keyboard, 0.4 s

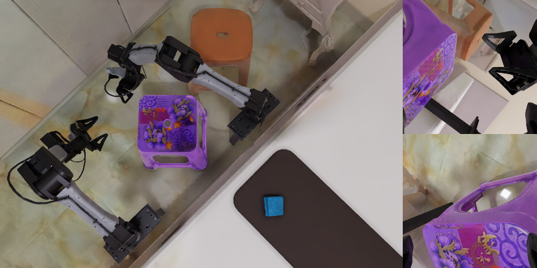R -311 1191 384, -30 82 -48, 24 55 80, 97. L -424 1175 230, 62 36 70, -16 -82 56, 98. Camera 1747, 0 99 17, 100 0 0

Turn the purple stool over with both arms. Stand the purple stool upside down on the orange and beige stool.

R> d69 f65 w63 k22 e11 j9 L> d39 f92 w16 i13 e5 j4
